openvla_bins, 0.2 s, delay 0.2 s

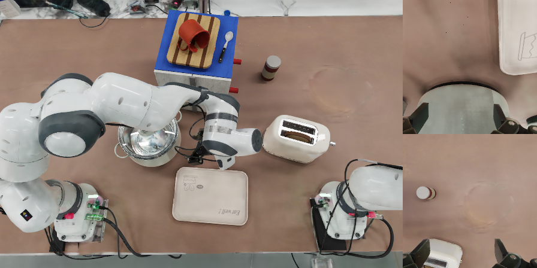R 572 -388 677, 3 28 96, 100 1 -3, 85. L -51 57 983, -62 10 78, -28 90 -33, 85. Camera 1036, 0 -35 -94

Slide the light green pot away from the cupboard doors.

128 128 128 128 128 128 255 126 128 131 128 128 128 255
